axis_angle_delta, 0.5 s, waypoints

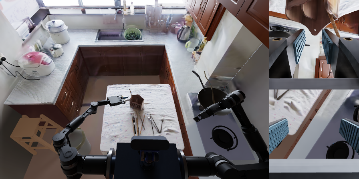R 354 -423 408, 27 -1 -96, 57 -80 17, 78. L 649 136 202, 44 -82 -36, 86 50 -9, 27. Camera -127 60 1338, 62 1 -79, 1 -100 0

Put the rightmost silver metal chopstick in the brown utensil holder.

right position: 5.4 8.8 -8.9; rotation: 0.09 0.82 -0.57 6.4; gripper: 5.4
left position: -4.7 9.5 3.9; rotation: 0.76 -0.11 0.64 0.7; gripper: 4.5
